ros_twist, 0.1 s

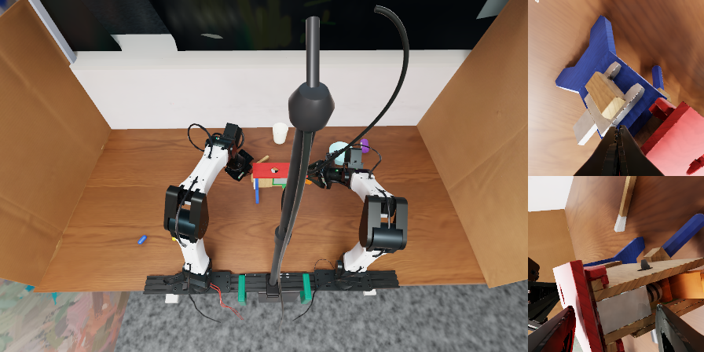R 369 -145 163, 39 81 -44, -21 -39 -90, 47. L 373 79 172, 19 -41 -89, 63 -65 44, 0. Camera -184 42 995, 55 -2 -84, -2 -100 1

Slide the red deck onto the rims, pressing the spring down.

right_twist: {linear: {x: 0.002, y: 0.005, z: -0.002}, angular: {x: 0.00, y: 0.00, z: 0.00}}
right_gripper: {position: 0.047}
left_twist: {linear: {x: -0.001, y: -0.008, z: -0.001}, angular: {x: 0.00, y: 0.00, z: 0.00}}
left_gripper: {position: 0.000}
